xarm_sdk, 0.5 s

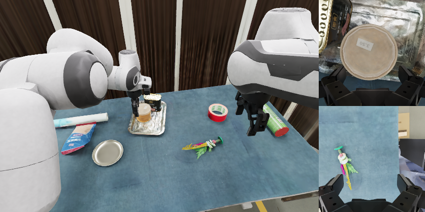R 330 -256 298, -2 -1 -100, -100 -2 2, 85. L 663 122 68, 0 -1 -100, -100 0 0, 85. Camera -53 23 740, 74 -2 -67, -5 -100 -3
right.set_servo_cartesian([329.9, -255.8, 297.9, 178.9, -0.6, -89.0])
right.set_gripper_position(850)
left.set_servo_cartesian([663.4, 122.4, 68.4, 179.9, -0.7, -90.2])
left.set_gripper_position(848)

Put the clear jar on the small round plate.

left.set_servo_cartesian([668.8, 116.5, 55.7, 180.1, 0.2, -90.6])
left.set_gripper_position(850)
